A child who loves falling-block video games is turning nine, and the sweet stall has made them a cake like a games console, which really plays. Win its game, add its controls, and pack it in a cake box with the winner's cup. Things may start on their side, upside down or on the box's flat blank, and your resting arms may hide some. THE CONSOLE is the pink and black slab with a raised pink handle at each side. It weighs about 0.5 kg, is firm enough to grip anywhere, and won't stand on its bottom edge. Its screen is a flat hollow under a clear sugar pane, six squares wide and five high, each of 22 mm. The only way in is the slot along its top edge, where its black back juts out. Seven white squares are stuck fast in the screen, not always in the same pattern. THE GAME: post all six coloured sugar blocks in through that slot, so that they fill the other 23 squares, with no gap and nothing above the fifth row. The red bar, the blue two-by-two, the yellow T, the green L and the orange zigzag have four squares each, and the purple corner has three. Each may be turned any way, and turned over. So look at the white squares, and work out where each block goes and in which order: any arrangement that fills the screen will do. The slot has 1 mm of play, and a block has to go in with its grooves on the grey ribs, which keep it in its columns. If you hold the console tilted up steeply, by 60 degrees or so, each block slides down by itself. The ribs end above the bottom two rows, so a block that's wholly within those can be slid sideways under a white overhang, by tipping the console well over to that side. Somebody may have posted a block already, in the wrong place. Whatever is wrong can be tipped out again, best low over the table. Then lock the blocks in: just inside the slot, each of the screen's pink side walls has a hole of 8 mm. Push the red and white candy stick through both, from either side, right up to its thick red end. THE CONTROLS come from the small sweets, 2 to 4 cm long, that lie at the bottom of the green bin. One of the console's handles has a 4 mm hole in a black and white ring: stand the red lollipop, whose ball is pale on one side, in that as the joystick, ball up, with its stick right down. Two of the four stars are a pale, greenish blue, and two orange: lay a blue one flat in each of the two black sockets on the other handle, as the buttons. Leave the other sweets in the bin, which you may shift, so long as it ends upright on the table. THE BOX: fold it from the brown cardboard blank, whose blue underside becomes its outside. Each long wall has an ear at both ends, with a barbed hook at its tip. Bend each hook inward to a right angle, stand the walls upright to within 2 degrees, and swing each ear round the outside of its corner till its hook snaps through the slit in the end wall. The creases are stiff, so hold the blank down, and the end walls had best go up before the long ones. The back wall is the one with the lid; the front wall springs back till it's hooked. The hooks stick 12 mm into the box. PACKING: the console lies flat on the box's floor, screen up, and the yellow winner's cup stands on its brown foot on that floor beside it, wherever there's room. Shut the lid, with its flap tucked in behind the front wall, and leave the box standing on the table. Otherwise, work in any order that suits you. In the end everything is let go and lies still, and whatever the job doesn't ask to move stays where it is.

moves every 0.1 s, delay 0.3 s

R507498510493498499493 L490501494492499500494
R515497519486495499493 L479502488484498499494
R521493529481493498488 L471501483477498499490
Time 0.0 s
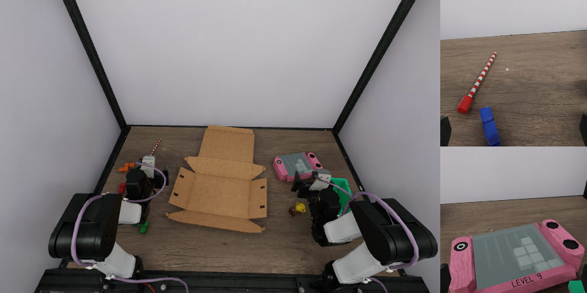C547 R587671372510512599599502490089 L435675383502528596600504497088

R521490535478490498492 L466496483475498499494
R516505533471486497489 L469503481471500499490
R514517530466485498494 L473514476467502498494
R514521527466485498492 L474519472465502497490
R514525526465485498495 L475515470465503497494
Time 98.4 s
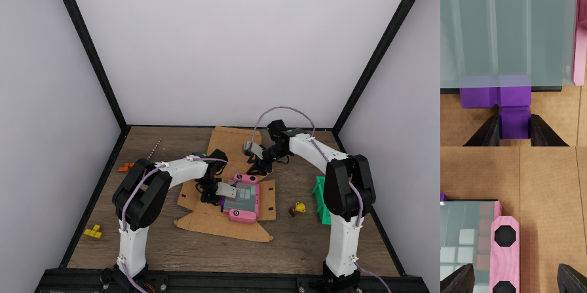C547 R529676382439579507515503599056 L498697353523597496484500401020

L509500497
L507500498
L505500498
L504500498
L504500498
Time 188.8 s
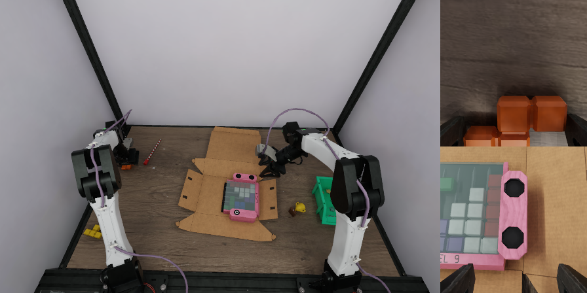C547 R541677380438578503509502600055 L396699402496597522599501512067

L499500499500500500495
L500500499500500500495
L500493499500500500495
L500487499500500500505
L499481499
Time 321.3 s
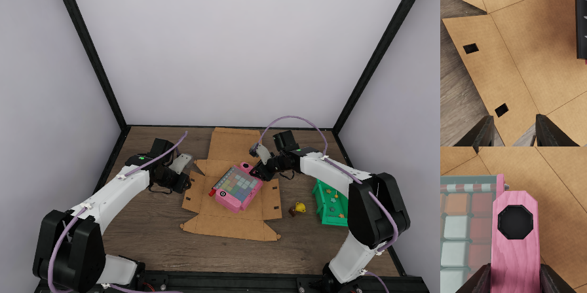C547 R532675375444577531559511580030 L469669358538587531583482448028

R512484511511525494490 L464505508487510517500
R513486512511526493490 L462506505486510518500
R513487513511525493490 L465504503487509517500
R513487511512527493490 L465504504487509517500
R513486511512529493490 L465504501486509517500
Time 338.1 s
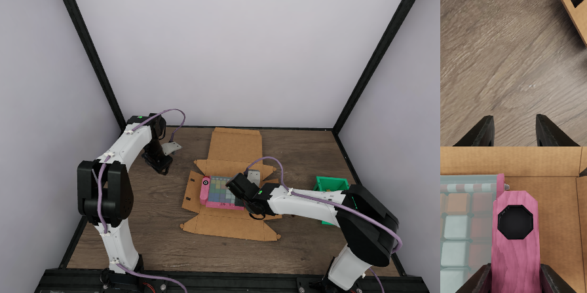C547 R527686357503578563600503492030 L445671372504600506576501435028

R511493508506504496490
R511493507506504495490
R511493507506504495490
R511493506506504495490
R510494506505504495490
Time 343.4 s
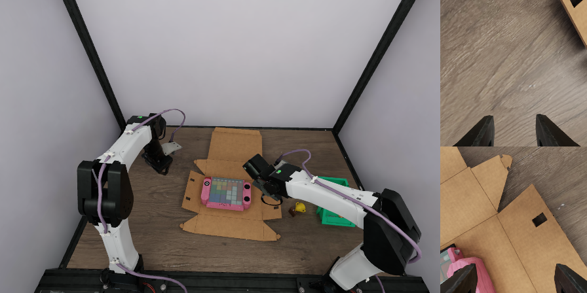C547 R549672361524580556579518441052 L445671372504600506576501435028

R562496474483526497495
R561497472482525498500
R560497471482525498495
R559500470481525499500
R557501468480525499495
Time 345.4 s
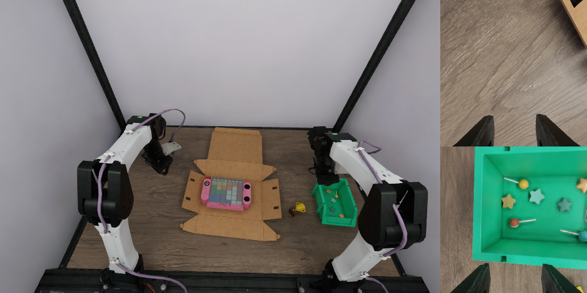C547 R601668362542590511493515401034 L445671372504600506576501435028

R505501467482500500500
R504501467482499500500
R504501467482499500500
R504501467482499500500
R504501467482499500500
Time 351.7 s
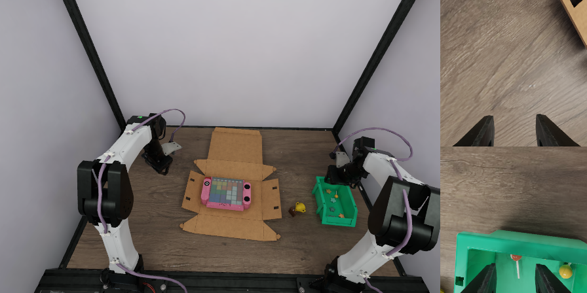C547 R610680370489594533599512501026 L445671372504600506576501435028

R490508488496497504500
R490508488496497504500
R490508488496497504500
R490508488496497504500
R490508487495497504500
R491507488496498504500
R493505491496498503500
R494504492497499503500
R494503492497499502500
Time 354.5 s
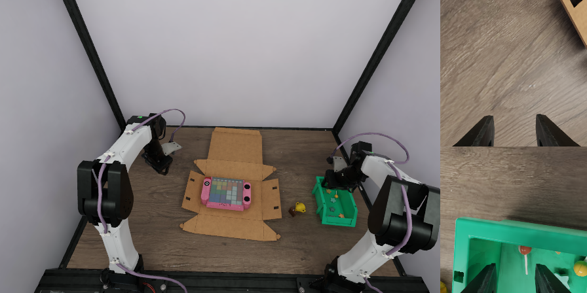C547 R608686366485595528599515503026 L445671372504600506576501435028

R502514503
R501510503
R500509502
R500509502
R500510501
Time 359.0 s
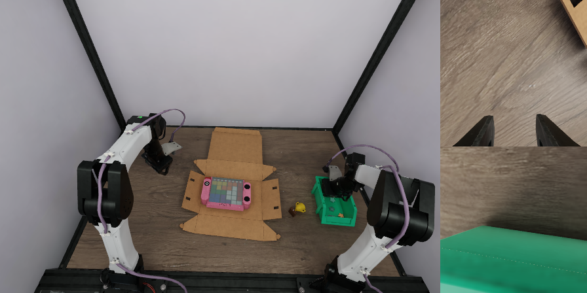C547 R608698366485594530599515503013 L445671372504600506576501435028

R498501497498500500495
R499489496498500500508
R500476495
R501457494
R503439495
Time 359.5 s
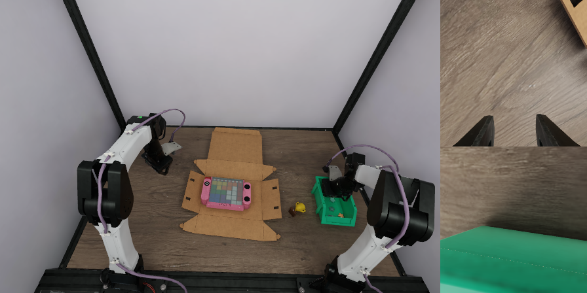C547 R608698366485594530599515503012 L445671372504600506576501435028

R506430500503499498500
R506432500504500498500
R503454496
R500472494
R500482494
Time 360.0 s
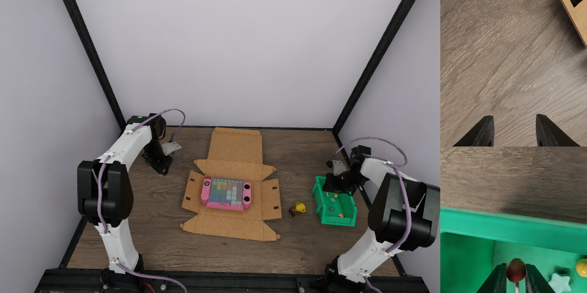C547 R609686365484595527599516502012 L445671372504600506576501435028

R501482498
R503482502504500498500
R503481503505500498500
R503481504505500498500
R503481504505500498500
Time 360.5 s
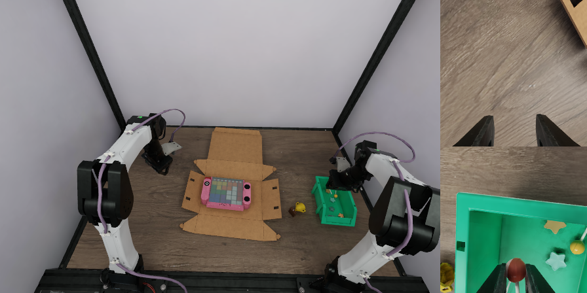C547 R608682363483595525598518502012 L445671372504600506576501435028

R503481504505500498500
R503481504505500498500
R503481504505500498500
R503482504505500498500
R503486504504500498500
R502492502
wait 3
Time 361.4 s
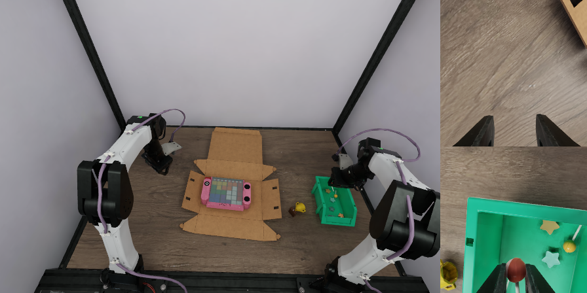C547 R609677364484594529599516502012 L445671372504600506576501435028

hold
hold
hold
hold
hold
hold
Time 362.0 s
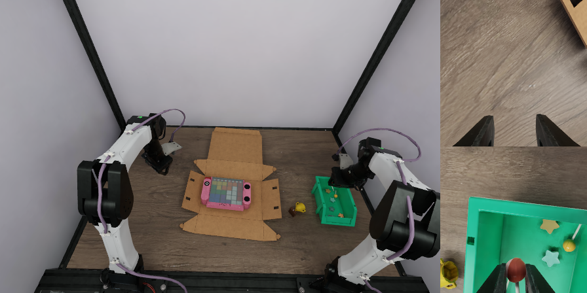C547 R609677364484594529599516502012 L445671372504600506576501435028

R490499500500492499500
R479498499501484497500
R470496498502477496500
R465494497503472496500
R464493495503471495500
R465495494502471495500
R464496494502471496500
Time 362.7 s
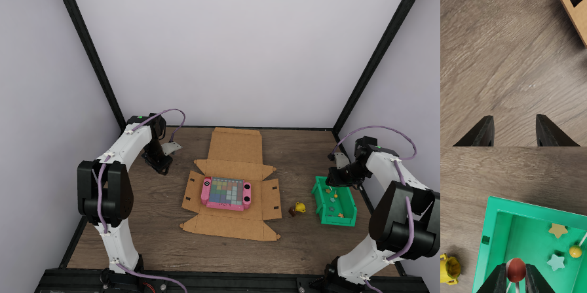C547 R605676364483594528598513515012 L445671372504600506576501435028

R464497493502471496500
R465496493502471495500
R464495494503471495500
R464495494503471495500
R465495495503471495500
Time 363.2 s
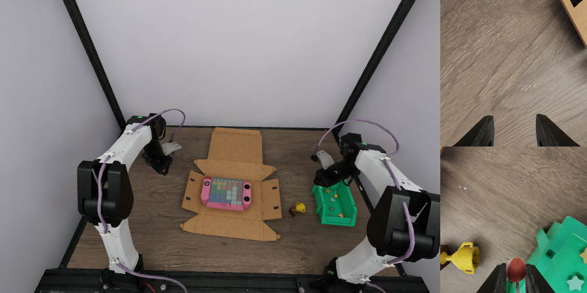C547 R592674364479595524587507548012 L445671372504600506576501435028

R466495495503471495500
R465496495503471494500
R465498495502472494500
R465501494502472494500
R465503494501472493500
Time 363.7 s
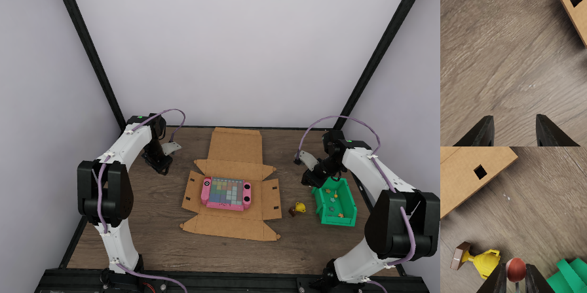C547 R579672363475595520565501576012 L445671372504600506576501435028

R465506494501472493500
R464508494500472493500
R464510494500472493500
R464511495500473492500
R463512495500473492500
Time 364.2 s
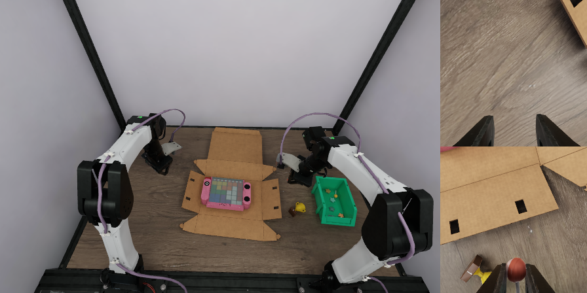C547 R564669362474595516535494594012 L445671372504600506576501435028

R462513495501473492500
R462514494501473492500
R461515494501472492500
R460515495501472492500
R459516495501472492500
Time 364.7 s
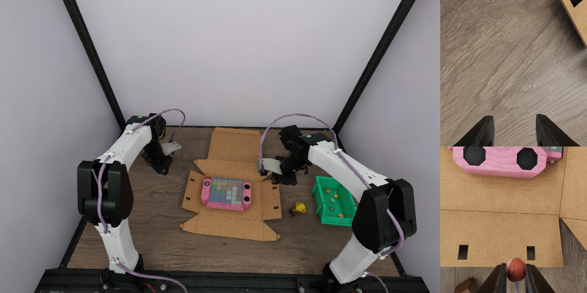C547 R549670361475596511501489599012 L445671372504600506576501435028

R460516495501473492500
R460517494501473491500
R460517494501473491500
R460517493501472491500
R461518492501472491500
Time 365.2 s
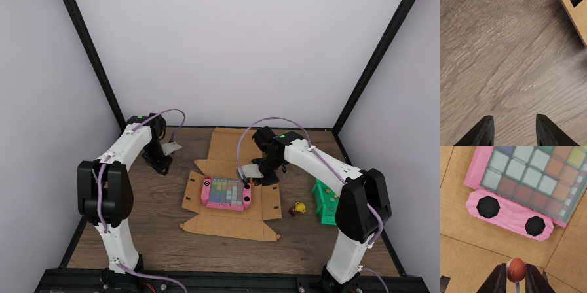C547 R531672361477597506466486593012 L445671372504600506576501435028

R465524492500474491500
R470529492500477491500
R481528493499483492500
R492531494499489493500
R499529496499494495500
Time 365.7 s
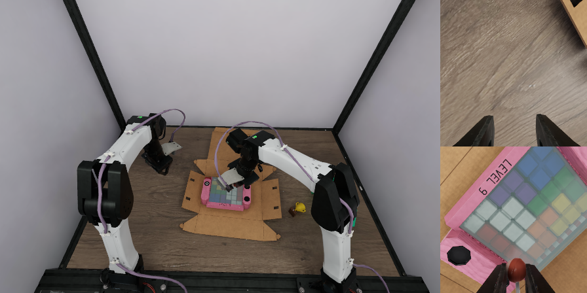C547 R514675361481598504437485576012 L445671372504600506576501435028

R501529497500497496500
R503532496499498496500
R503531495498499496500
R503528496498499496500
R502527496498499496500
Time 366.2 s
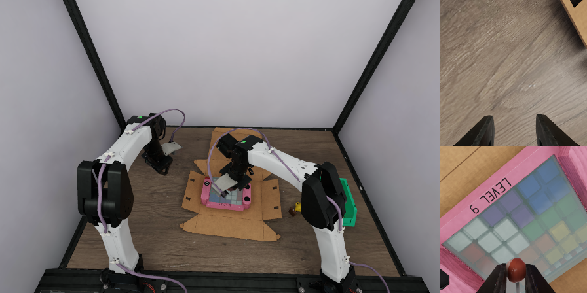C547 R510681360484599502428486568012 L445671372504600506576501435028

R503529494498500496500
R504531493497500495500
R504531493497500495500
R503526495498500496500
R504524494498500496500
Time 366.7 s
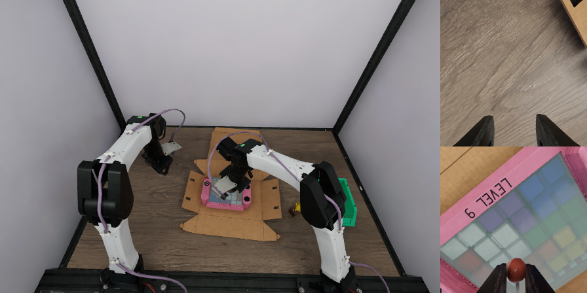C547 R509685360483599503427486567012 L445671372504600506576501435028

R504521494497500495500
R505520493497500495500
R504519493497500495500
R504518494498500496500
R504518494498500496500
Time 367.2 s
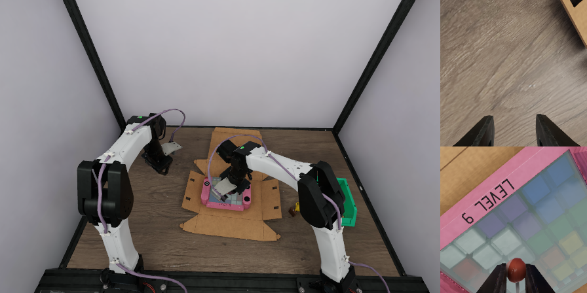C547 R509687360483599503427486567012 L445671372504600506576501435028

R505518494498500496500
R505518493497500495500
R505518492497500495500
R505517492497500495500
R505518493497500495500
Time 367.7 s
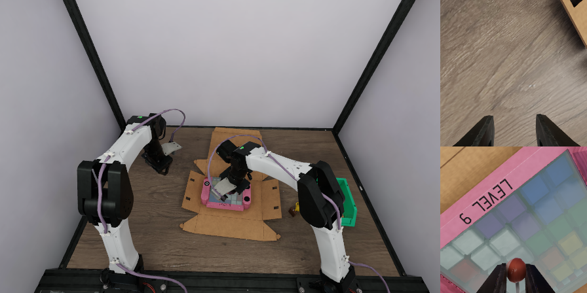C547 R509688361483599503427485567012 L445671372504600506576501435028

R506517493497500495500
R506517493497500495500
R505518492497500495500
R505518492497500495500
R505518492497500495500
R506518493497500495500
R506518493497500495500
R505517493497500495500
R505515493497500496500
R504513493497500496500
R504513493498500496500
R504513493498500496500
R504513493497500497500
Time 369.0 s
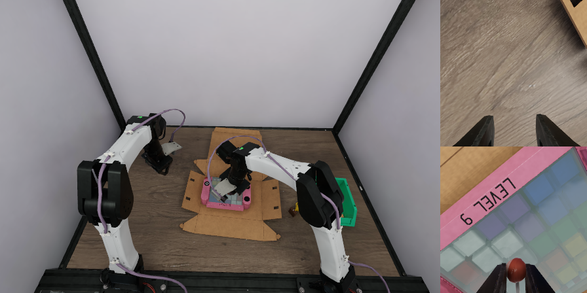C547 R510689361484599503427487567012 L445671372504600506576501435028

R504513493497500497500
R504513493497500497500
R504514493497500497500
R504514493497500497500
R503515493497500497500
R503515493497500497500
R503515493498500497500
R503515493498500497500
R503514494498500497500
R502512494498500497500
R502512495498500497500
R502512495498500497500
R502512495498500497500
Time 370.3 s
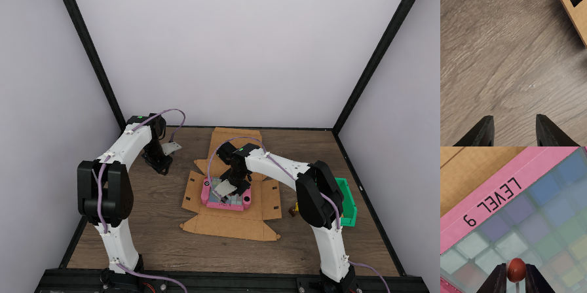C547 R510690360485599502427488567012 L445671372504600506576501435028

R502512495498500497500
R502511495498500498500
R502510495
R501507495
R501505497
R500504497
R501504497
R501504497
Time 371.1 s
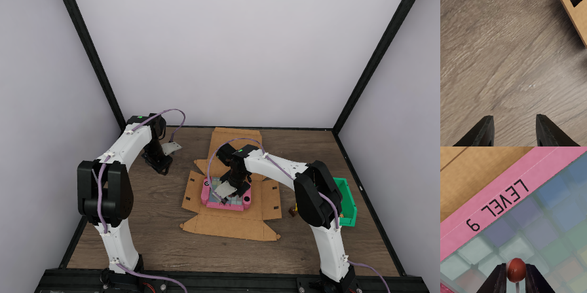C547 R510692359486599501427489568012 L445671372504600506576501435028

R501504497
R501504497
R501504497
R501504497
R501504497
R500503498
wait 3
R499501499500500499516
R500501499500500499516
R500501500500500499512
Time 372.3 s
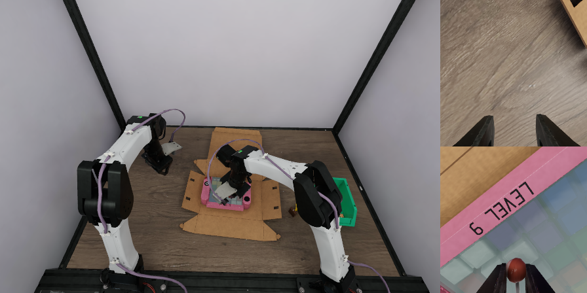C547 R511692359487599500427490567012 L445671372504600506576501435028

hold
hold
hold
R501484501
R501470501
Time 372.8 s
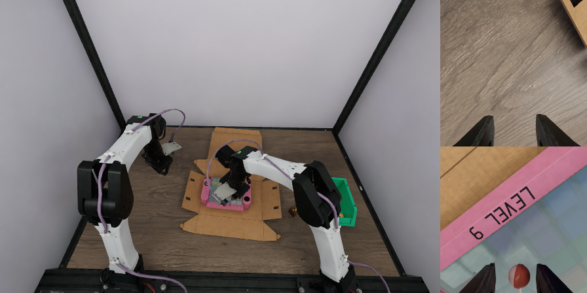C547 R510693358487599500426490567027 L445671372504600506576501435028

R507458503500507500500
R514451504500514500500
R523460501499521500500
R529465500499527500500
R531469503501530501500
R533477501501532500500
R533484499500532499500
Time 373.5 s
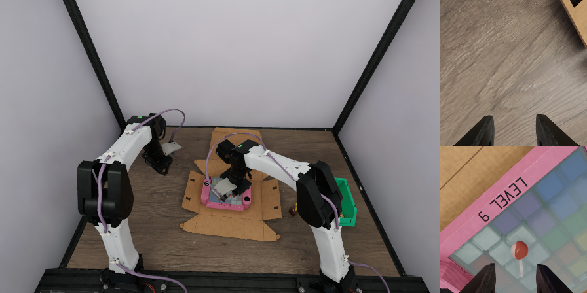C547 R512686359489599500433493574027 L445671372504600506576501435028

R531487500500532500500
R529486502501532501500 L515502498505499497500
R529484503502532501500 L530504495510499493500
R521483504503525502500 L530504494509499493500
R518484504503523502500 L540498499515499490500
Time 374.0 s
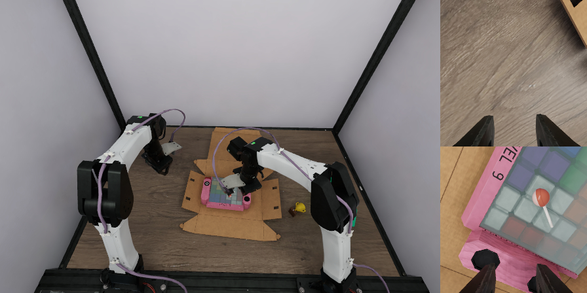C547 R523683358493600501461496592027 L445671372504600505576500435028

R518485504503523502500 L543494506520497488500
R518486504503522502500 L542498504519496487500
R520486504504523502500 L547498504520496486500
R520485505504523502500 L551495509522495484500
R519485505504522502500 L547496509521495485500
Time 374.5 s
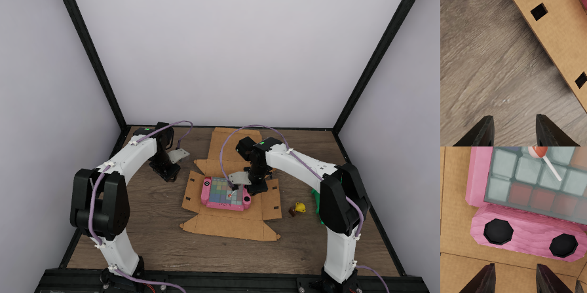C547 R531682358495600501488498599027 L455675366510599513576501435028

R519485505504522502500 L550495509522495484500
R521487504504523502500 L551493510523495483500
R520487503504522502500 L547492510522495484500
R520487504504523502500 L549491510523494483500
R520486505505524502500 L549489513524493483500
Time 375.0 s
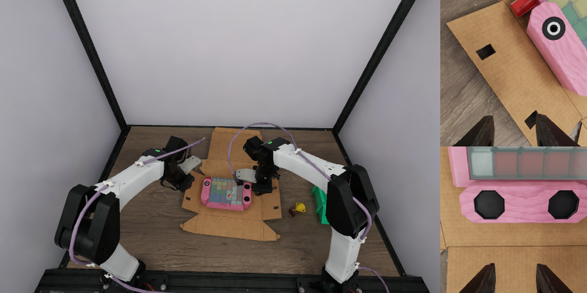C547 R537681358496600502512498599027 L470678362522593530577502437028

R518487505505522502500 L545488513523493484500
R520487504505523501500 L547486512524493483500
R520487505505523501500 L548484513525492482500
R520487505505522501500 L544483512524493482500
R521487505505522501500 L547483511525493482500
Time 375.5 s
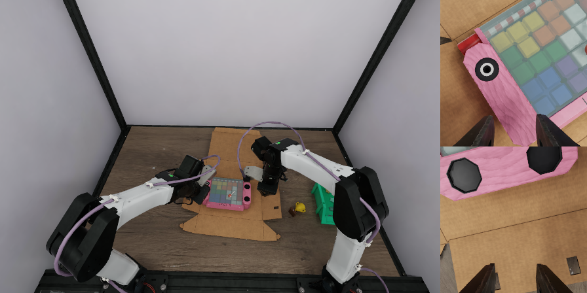C547 R544681357498600503536498593027 L487682358534583545578502437028

R522488504505523501500 L548485512525492481500
R520488504505522502500 L543488511522492482500
R522488503505525501500 L534498510519493484500
R524488504505527501500 L524503512516492485500
R527488504505530501500 L514498514513493487500
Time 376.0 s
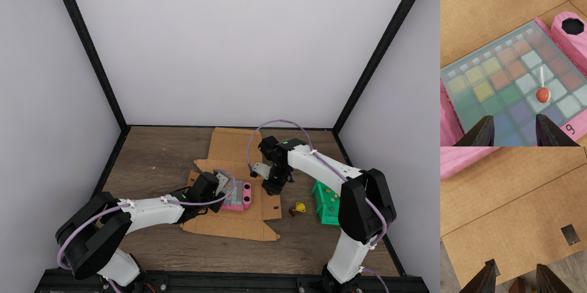C547 R551680357501600504557496582027 L503684356543566561580504440028

R530488504505531501500 L509492511510494490500
R530488503506532501500 L508481510509496490500
R530488502506532500500 L508479509508497491500
R529489502506532500500 L506483506507497493500
R529489503506532500500 L505486505506498494500
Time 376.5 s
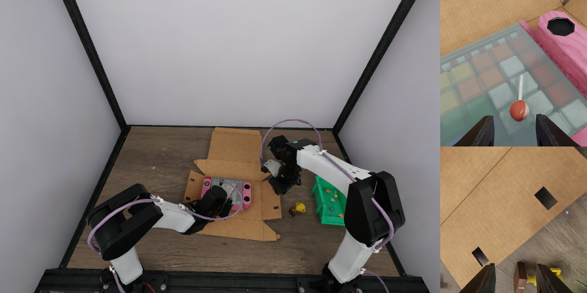C547 R559680357503600505579495561027 L509690357545557569582504443028

R530489503506532500500 L504487504505498495500
R530489503506532500500 L504488504505498495500
R530489502506532499500 L504489504505498495500
R530489502506532499500 L504489504504498495500
R531490501506532499500 L504489503504498495500
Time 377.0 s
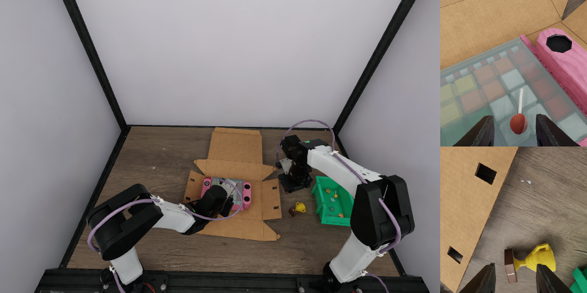C547 R569679357506600505595493530027 L510688358546554570583503444028

R531490500506532499500 L504490503504498495500
R531489500506532499500 L504490503504498495500
R531489500506532498500 L504490503504498495500
R531489500506532498500 L504490503504498495500
R531489499506532498500 L504490503504498496500
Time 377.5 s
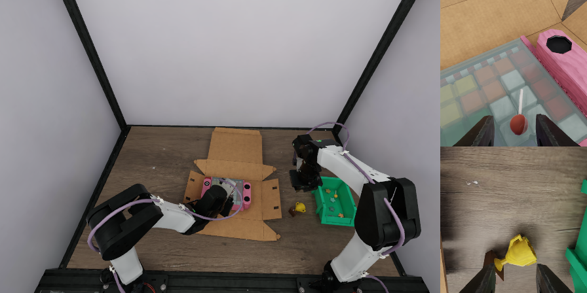C547 R579679357508600505599492494027 L510688358546554571583503444028

R531489498506532498500 L503491503504499496500
R531489498506532498500 L502493503503499497500
R532489498506532497500 L501495503503499498500
R532489498506532497500 L500496502
R532489498506532497500 L500497502
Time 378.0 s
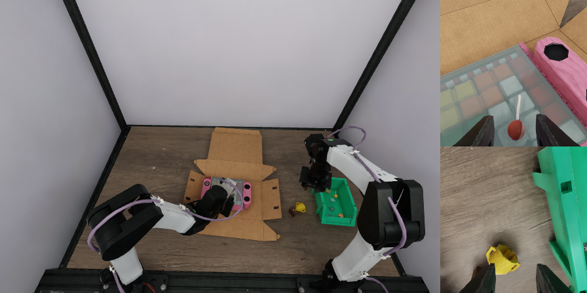C547 R588679358511599505591491459027 L511687358547552572583502445028

R532489499506532497500 L500497501
R532489500507532496500 L500498501
R532488501507532496500 L500498501
R532488502507532496500 L500498501
R532488502507532496500 L500498501
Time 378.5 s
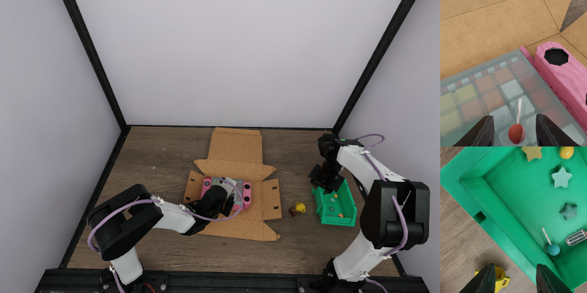C547 R598678357514599503571492430027 L511686359547550573583502445028

R533488504507532496500 L500498501
R533489504506531495500 L500498501
R533494504506531495500 L500498501
R531497503505529495500
R525497502505524496500
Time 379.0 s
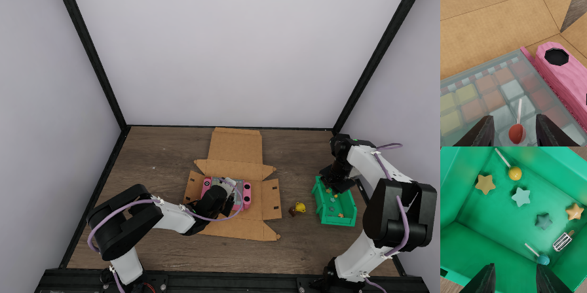C547 R607678356517598502541495409027 L511686359547550573584502445028

R519500503504517496500
R513501505504511496500
R511503505504507496500
R510505504503505496500
R510507501502505496500
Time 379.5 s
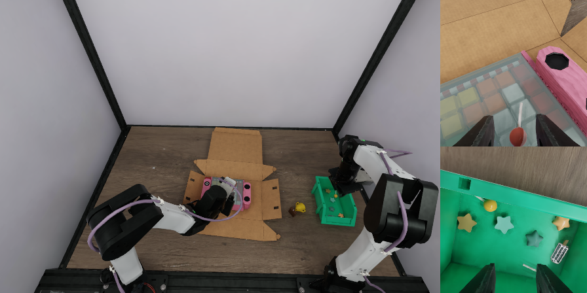C547 R614679355519598499515496401027 L511685359547549574584502446028

R510508499501504497500
R510508499501504497500
R509506499501504497500
R509503500501504497500
R508501500501503497500
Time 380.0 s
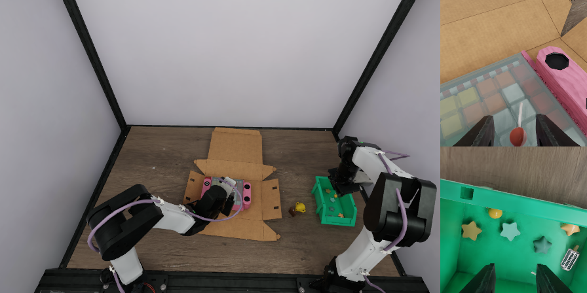C547 R615682356520598500512498401027 L511685359547549574584502446028

R508499499500503497500
R508499498500503497500
R508499498500503497500
R508499498500502497500
R508499498500502497500
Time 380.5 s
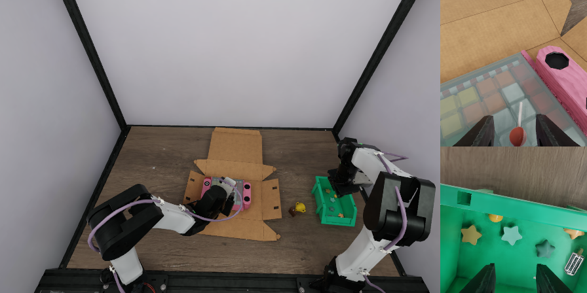C547 R615683357520598501511499401027 L511686359547549574584502445028

R508499498500502497500
R508499498500502497500
R508499497500502497500
R507499498500502497500
R505499498
R503498499
R502498499
R502498499
R502498499
R502498499
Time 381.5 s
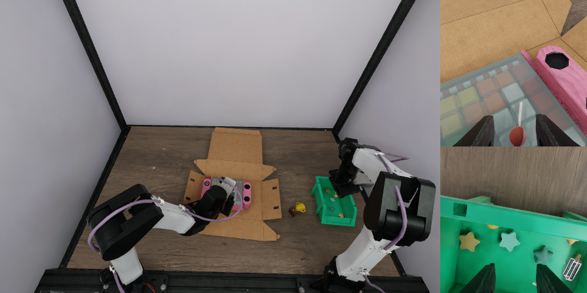C547 R617683356522597500510498400027 L511686359547549574584502445028

R502498499
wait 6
R497511503 L500506500499505500500
R494520505 L500510500499509500500
R493525507 L500512500499511500500
R494526508 L501509502501509499500
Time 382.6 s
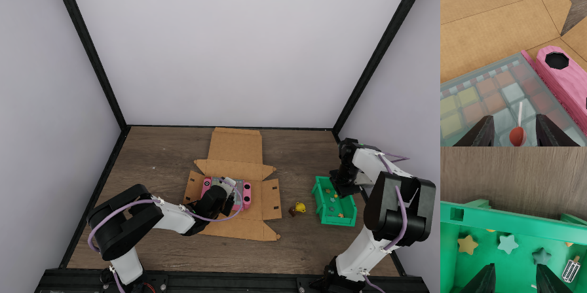C547 R617684356523597500509498400027 L511686359547549574584502445028

R495525509 L504502503502507497500
R495524507 L507499502503505496500
R496520507 L506498503503504496500
R496515506 L503498503503503497500
R497514505 L502498503502502498500
